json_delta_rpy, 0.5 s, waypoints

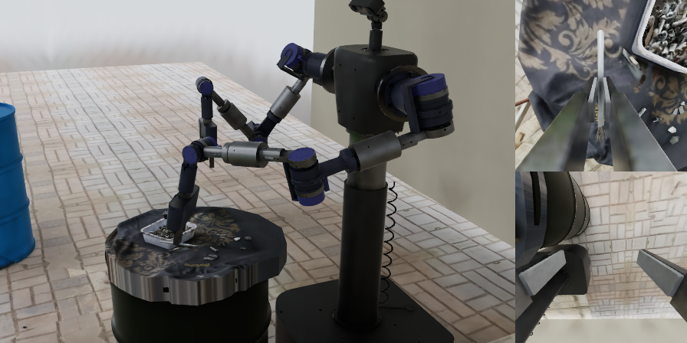R 415 -480 124, -1 0 -100, -3 -100 0, 90. L 674 96 76, 14 -20 -97, -57 -82 8, 7. Camera 974 1681 889, -32 -88 -34, -94 34 0

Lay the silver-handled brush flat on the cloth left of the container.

{"right": {"position": {"x": 0.0, "y": 0.1, "z": 0.0}}, "left": {"position": {"x": 1.1, "y": -0.7, "z": -15.3}, "rotation": {"roll": 0.1, "pitch": 0.1, "yaw": 0.0}, "grip": 0.00}}
